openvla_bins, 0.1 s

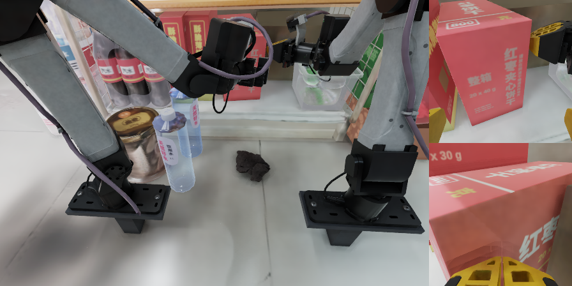R 177 -297 690, -78 -35 52, 62 -53 58, 0. L 70 -207 575, 32 -47 83, 95 21 -24, 94. Camera 410, -4 -75 -67

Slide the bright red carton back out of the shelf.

128 128 128 128 128 128 0 128 129 127 127 129 128 254
